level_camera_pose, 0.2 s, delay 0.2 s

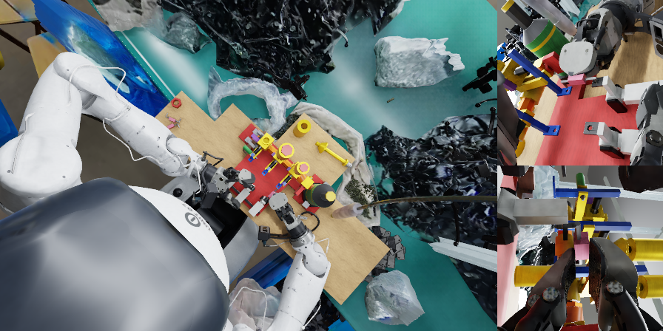R 86 851 -26, -54 -13 83, -8 -98 -20, 10. L -5 806 -21, 88 3 -47, -39 59 -70, 99. Camera 985, 0 100 8, 100 0 0
R522713243446487583492402480010 L499701245588503453461559430099

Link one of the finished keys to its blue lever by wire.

R523713245446486583492403479000 L499701245588503453461559430100
